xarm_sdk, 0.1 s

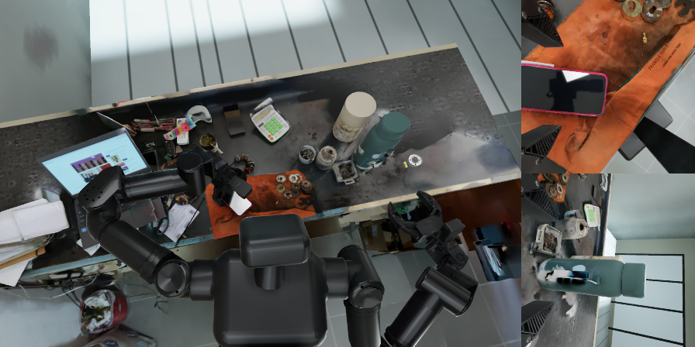R 262 -447 210, 90 34 -28, 35 -93 -1, 103. L 309 122 44, -15 -16 -97, -77 64 1, 103. Camera 8 15 1186, 32 0 -95, -1 -100 -1
right.set_servo_cartesian([262.3, -447.4, 209.7, -177.8, -73.8, 18.7])
right.set_gripper_position(850)
left.set_servo_cartesian([308.6, 122.3, 44.0, 179.3, -13.0, -129.9])
left.set_gripper_position(846)

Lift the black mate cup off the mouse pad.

left.set_servo_cartesian([315.2, 116.6, 58.6, 179.9, -13.0, -127.6])
